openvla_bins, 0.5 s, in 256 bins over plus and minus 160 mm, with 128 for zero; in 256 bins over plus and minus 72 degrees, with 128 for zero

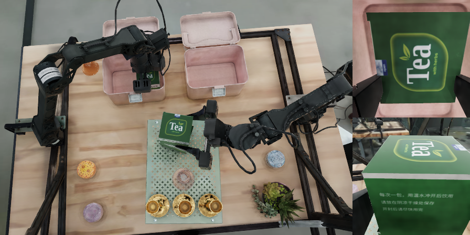R 19 41 780, -96 -8 26, 16 -95 29, 80. L -126 -153 1029, -2 29 96, 10 95 -28, 66. Camera 1020, -1 -28 -96

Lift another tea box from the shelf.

128 127 128 128 128 128 180 129 125 120 128 127 128 255
